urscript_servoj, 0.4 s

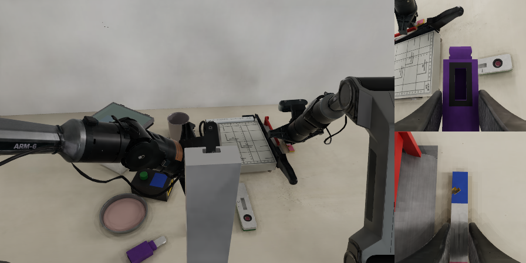R joints -5 122 -70 38 9 -42, 498 -333 -20, 56 1 -83, 1 -100 -1, 15. L joints -61 85 -51 4 14 37, 213 -49 151, 38 -61 -69, -88 -1 -47, 31. Camera -227 20 603, 78 -7 -62, -9 -100 0
servoj([-0.0952, 2.1274, -1.2271, 0.6626, 0.1522, -0.7336]) # right
rq_move(217) # right
servoj([-1.0650, 1.4890, -0.8952, 0.0739, 0.2433, 0.6475]) # left
rq_move(176) # left

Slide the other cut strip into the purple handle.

servoj([-0.0785, 1.9975, -1.2481, 0.3067, 0.2758, -0.4410]) # right
rq_move(255) # right
servoj([-0.8177, 1.6747, -1.1322, -0.5471, 0.4180, 1.4216]) # left
rq_move(255) # left
